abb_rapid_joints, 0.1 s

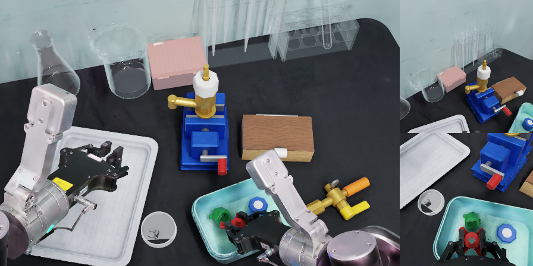R joints 6 35 -36 -115 53 43 -25, 403 -52 62, 60 43 -68, 47 -87 -13, 23. L joints -85 67 106 -118 -85 10 15, 479 131 215, 70 -50 -51, -58 -81 0, 12. Camera 98 59 852, 52 -8 -85, -15 -99 0
T_ROB_R: MoveAbsJ [5.6,35.1,-36.3,-114.8,53.5,43.3,-24.7], vmax, fine, tool0;
T_ROB_R: g_MoveTo 23.4;
T_ROB_L: MoveAbsJ [-85.2,67.0,105.9,-117.7,-85.0,10.2,15.4], vmax, fine, tool0;
T_ROB_L: g_MoveTo 12.3;

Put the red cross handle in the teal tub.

T_ROB_R: MoveAbsJ [5.4,35.1,-37.2,-113.6,52.6,42.0,-23.9], vmax, fine, tool0;
T_ROB_R: g_MoveTo 9.6;
T_ROB_L: g_MoveTo 12.5;
